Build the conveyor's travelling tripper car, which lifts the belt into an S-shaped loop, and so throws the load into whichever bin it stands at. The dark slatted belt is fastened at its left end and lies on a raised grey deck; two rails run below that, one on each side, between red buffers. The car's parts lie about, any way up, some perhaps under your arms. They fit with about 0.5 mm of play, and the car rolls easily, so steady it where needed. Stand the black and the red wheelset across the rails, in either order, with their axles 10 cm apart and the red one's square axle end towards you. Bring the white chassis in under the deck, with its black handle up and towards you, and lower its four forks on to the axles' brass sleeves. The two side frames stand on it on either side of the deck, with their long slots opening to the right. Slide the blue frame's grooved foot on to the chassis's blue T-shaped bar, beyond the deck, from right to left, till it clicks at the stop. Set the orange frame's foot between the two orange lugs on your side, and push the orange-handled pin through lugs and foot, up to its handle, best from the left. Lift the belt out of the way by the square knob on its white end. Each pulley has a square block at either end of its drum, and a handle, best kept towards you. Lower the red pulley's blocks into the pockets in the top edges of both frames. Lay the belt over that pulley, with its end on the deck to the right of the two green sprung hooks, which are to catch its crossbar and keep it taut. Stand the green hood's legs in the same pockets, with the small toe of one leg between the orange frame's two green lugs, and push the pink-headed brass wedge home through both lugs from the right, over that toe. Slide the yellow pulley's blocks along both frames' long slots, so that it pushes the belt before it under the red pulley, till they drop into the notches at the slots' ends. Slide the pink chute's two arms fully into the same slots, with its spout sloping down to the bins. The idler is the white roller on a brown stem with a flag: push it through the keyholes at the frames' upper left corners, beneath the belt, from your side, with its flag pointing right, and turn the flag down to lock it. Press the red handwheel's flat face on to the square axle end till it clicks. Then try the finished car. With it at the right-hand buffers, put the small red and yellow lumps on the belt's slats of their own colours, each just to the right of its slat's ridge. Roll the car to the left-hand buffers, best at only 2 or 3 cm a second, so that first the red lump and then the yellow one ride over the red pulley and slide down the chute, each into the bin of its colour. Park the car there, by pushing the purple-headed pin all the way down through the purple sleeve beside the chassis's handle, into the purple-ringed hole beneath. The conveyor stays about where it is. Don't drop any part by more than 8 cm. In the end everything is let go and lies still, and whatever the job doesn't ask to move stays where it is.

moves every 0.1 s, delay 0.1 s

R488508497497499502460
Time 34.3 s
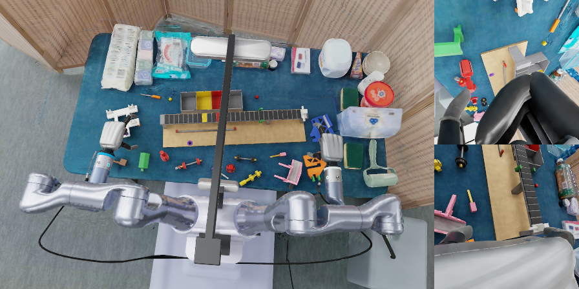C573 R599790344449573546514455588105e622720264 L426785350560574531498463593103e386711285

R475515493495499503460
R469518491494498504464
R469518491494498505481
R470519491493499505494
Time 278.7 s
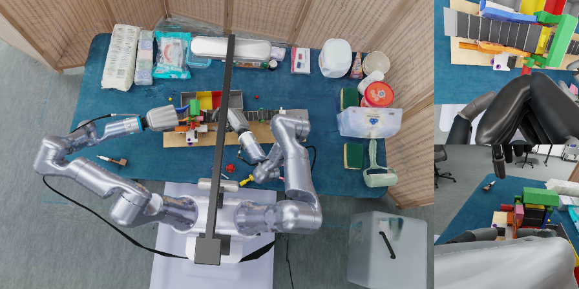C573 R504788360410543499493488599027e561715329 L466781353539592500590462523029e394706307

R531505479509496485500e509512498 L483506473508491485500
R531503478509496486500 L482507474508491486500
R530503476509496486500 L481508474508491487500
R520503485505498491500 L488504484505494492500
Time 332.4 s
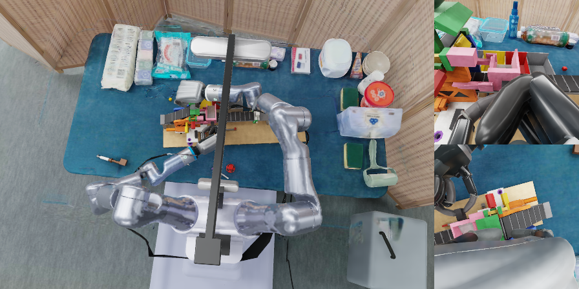C573 R478779375489596474403496523012e556694328 L500800362500546589600494503013e407757288

R502501500 L492500503
R501502500 L495500503
L496500503
L496500503
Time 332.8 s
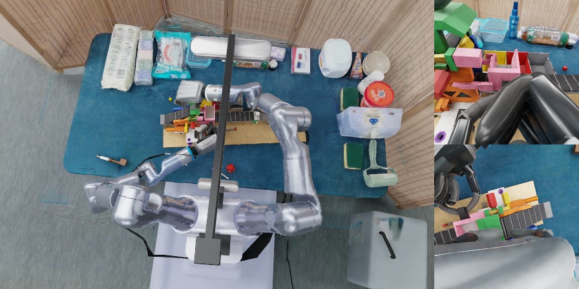C573 R478779375490596474403496523012e556694328 L499800362501546589600494502013e407756289

L496500503
L496500503
L497500503
L497500502
L498500502
R501501500
hold
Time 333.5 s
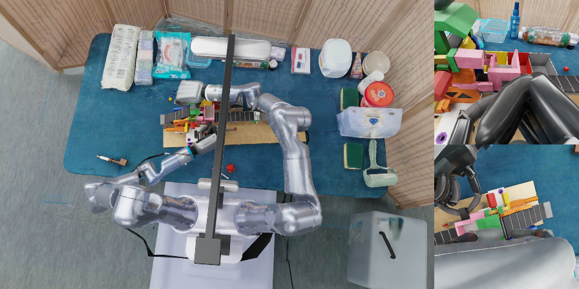C573 R478779375490596474403496523012e556694328 L498800363500546589600494503013e406756289

hold
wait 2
L497500499
L494500499
L495500499
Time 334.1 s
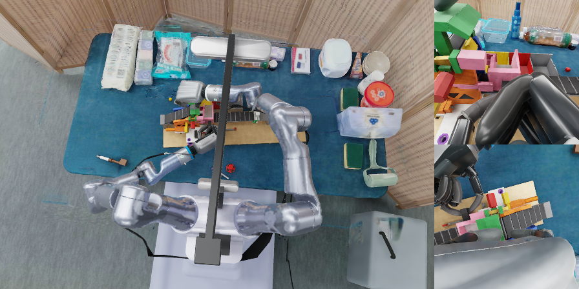C573 R478779375490596474403496523012e556694328 L497800363500546589600494503013e406755289

L495500499
L494500499501500500491
L494500499
L497500499
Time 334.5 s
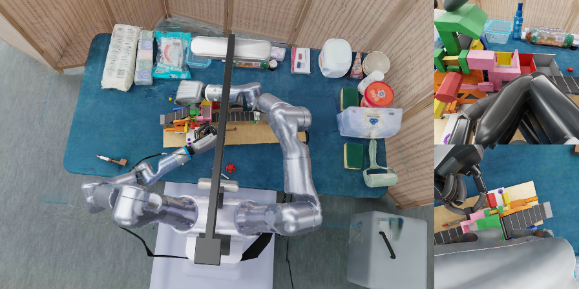C573 R478779375490596474403496523012e556694328 L495800363500546589600494503013e405755289

hold
hold
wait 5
L498500500
L495500500
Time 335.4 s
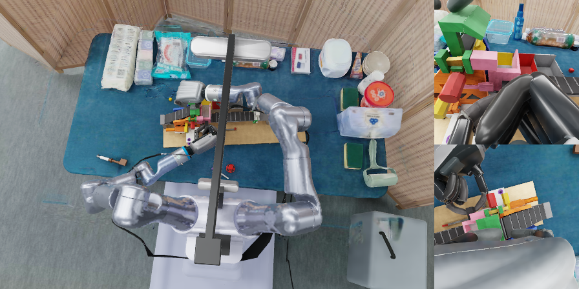C573 R478779374490596474403496523012e556694328 L494800363500545589600494503013e405754288

L493500500
R502501501 L492501501
R502501501 L495501501
R502501501 L497501501
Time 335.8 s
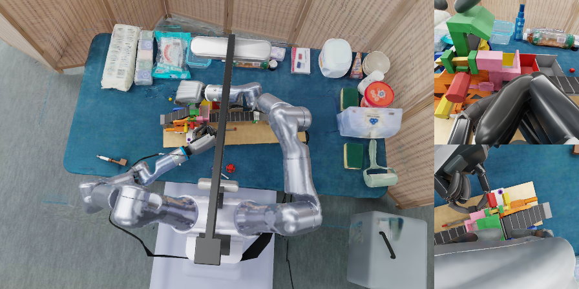C573 R478779374489596474403496523012e556693328 L492800363500545589600494503013e404753289

R502501501 L498501502
R502501501 L498502502
R502501501 L498502501
R502502501 L498501501
R502502501 L498502502
R502502501 L498502502
R504489500 L498502502499499500514
R507476499501501500500 L499502502499499500510
R517479496502505502500 L499501501499499501518
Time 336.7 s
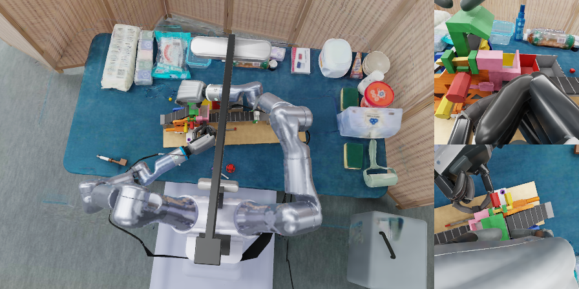C573 R480777374491596474403497524012e558692327 L492800363500545589600494503014e403753288

R526490492502509504500 L499500499500500501514
R533498490500511505500 L500498498500500500508
R532497490499511506500 L501495491
R531497490499511506500 L501493484
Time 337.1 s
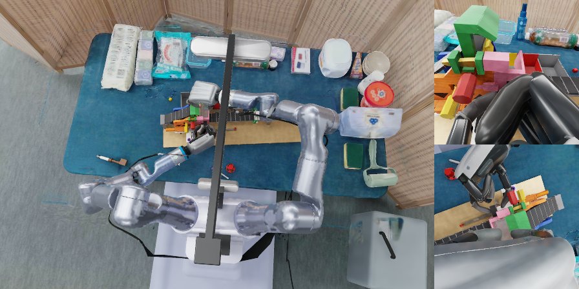C573 R492775372486597480406493533012e574688324 L491800362499546589600495504025e403753287

R531498490499512506500 L500492480499499499500
R530498490499513506500 L491498479498495498500
R531498491499513507500 L482502479496492497500
R532498492500512507500 L480504479495491496500
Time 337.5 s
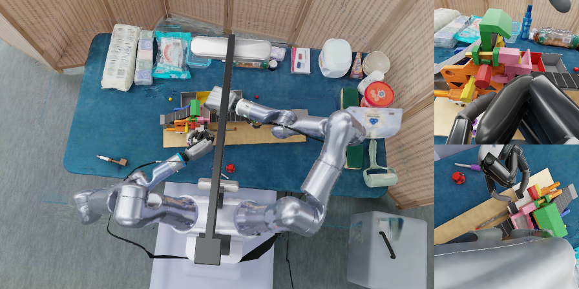C573 R506776367478596484412488546012e591691318 L488799355495547588599494509026e401752278

R535500493501512505500 L479502480496490496515
R535500493501512505500 L477505481495490496515
R535500494502512505500 L478504482495490495509
R535500494502512504500 L477504482495490496500
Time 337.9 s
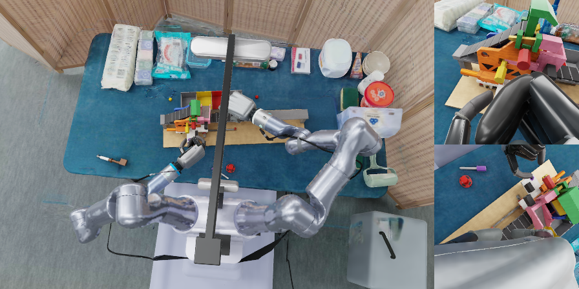C573 R520777363470595490421482559012e600691312 L478801348485553583596490524037e401751265

R535500494502512505500 L477505482496489496500
R535500494502512505500 L477505483496489496500
R536500494503512504500 L477505484495490495500
R535500494503512504500 L475505485495490495500
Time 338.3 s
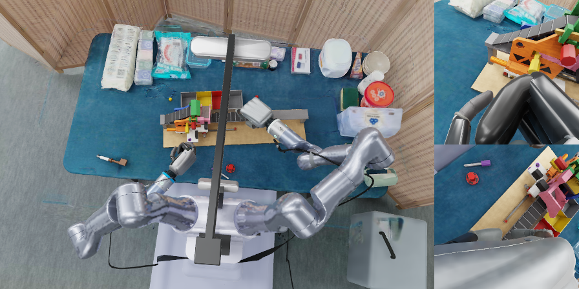C573 R534778359464593497433476570012e608694304 L467803341475560576591487540037e403748254

R536500494503512504500 L475505485496489496500
R536500494503512504500 L475506486496489496500
R537500493503512504500 L474506487496490495500
R536501493502512504500 L473505488496490495500
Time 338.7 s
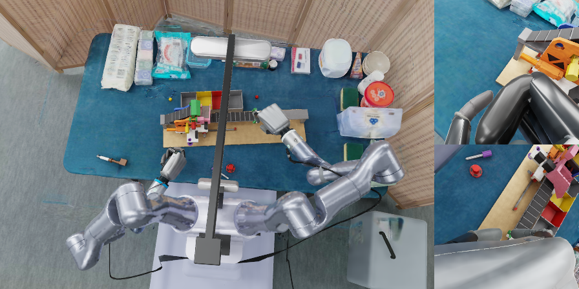C573 R550779355459591507448470580012e615698294 L454806335467567567581484556037e404744246

R536501493502512503500 L472505489496490495500
R537501494503512503500 L472506490495490495500
R537501494503512504500 L472506491496490495500
R537501493503512504500 L471505493496490495500
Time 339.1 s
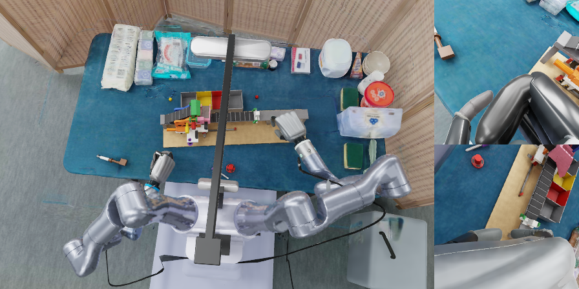C573 R564780352456589516463466586012e619702285 L442809331463574557571483568037e404741243

R536501493503512503500 L469505495497490495500
R536501493503512503500 L469505496497490494500
R536501493503511504500 L469506497497490494500
R537501493503511503500 L468506498497490495500
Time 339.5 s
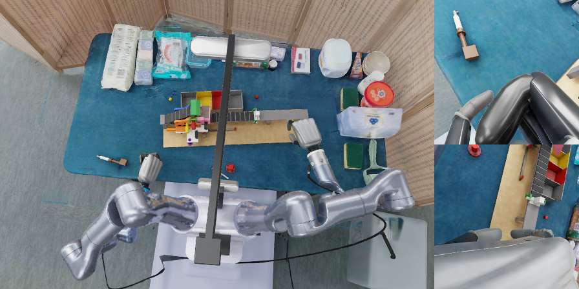C573 R578782348455586526479462590012e621705278 L429812329462580547558481579037e404738241

R537501493502511503500 L468505498497490495500
R537500493502511503500 L469505498497490495500
R538500493503511502500 L469506498497491495500
R534500493503510503500 L471506498497492495500
